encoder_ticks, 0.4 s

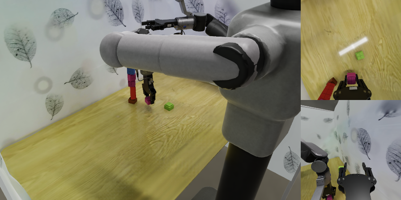R joints 35 29 -10 -76 31 18 59, 586 -115 337, 47 88 -1, 88 -47 -1, 58. L joints -82 9 105 -65 -21 35 -64, 464 -14 52, -2 -8 -100, -96 28 0, 31. Camera -182 620 632, 60 -59 -54, -70 -71 0
2450,2375,1932,1185,2405,2247,2715,58,1117,2150,3241,1310,1815,2451,1323,31

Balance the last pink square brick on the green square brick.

2450,2375,1932,1185,2405,2247,2715,58,1122,2221,3200,1234,1784,2407,1347,25
